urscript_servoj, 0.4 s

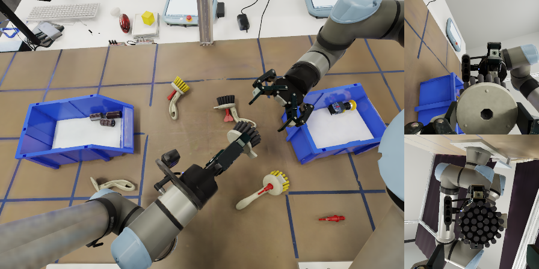R joints 82 -53 73 -21 -53 -15, 452 -138 271, -71 71 0, -68 -68 -25, 90. L joints -118 -114 -138 65 73 -73, 397 -77 263, 70 -70 -11, -9 -25 96, 67. Camera 227 -10 687, 41 4 -91, -2 -100 -6
servoj([1.4325, -0.9204, 1.2792, -0.3689, -0.9270, -0.2604]) # right
rq_move(0) # right
servoj([-2.0595, -1.9906, -2.4083, 1.1292, 1.2798, -1.2758]) # left
rq_move(66) # left

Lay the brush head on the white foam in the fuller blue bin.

servoj([1.4325, -0.9205, 1.2792, -0.3680, -0.9266, -0.2605]) # right
servoj([-2.0705, -2.0623, -2.3819, 1.2943, 1.2816, -1.2963]) # left
rq_move(178) # left
